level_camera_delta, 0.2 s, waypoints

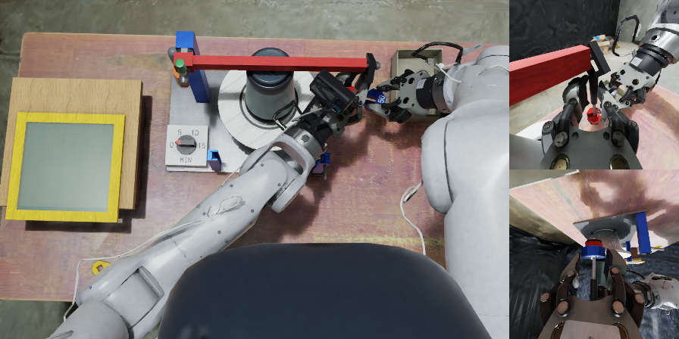R 245 912 302, -55 82 17, -29 1 -96, 42. L 193 823 310, 66 0 75, 75 0 -66, 15. Camera 1067, 0 98 17, 100 0 0

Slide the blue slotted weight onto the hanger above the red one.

R495500502500500499458 L500500500500500500485
